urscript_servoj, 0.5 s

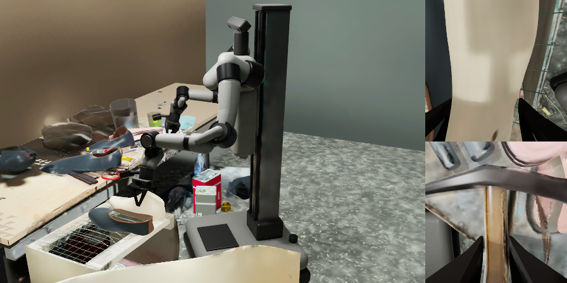R joints 49 45 54 -138 24 77 -37, 269 -445 18, 29 -1 -96, -2 -100 0, 25. L joints -18 34 -38 -102 25 84 9, 472 210 -2, 21 23 -95, -59 -75 -31, 61. Torso joints 409. Base. Camera 592 1743 796, -23 -91 -34, -97 25 0
servoj([0.8608, 0.7917, 0.9433, -2.4013, 0.4235, 1.3521, -0.6374]) # right
rq_move(184) # right
servoj([-0.3209, 0.5888, -0.6681, -1.7880, 0.4364, 1.4609, 0.1542]) # left
rq_move(81) # left
set_torso([0.409])
set_base([0.000, 0.000, 0.0000])

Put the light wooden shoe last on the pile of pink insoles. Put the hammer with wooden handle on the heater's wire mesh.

servoj([0.8761, 0.7917, 1.0866, -2.4644, 0.4575, 1.4114, -0.7033]) # right
rq_move(255) # right
servoj([-0.3248, 0.6170, -0.6313, -1.8887, 0.6533, 1.5510, 0.2962]) # left
rq_move(196) # left
set_torso([0.411])
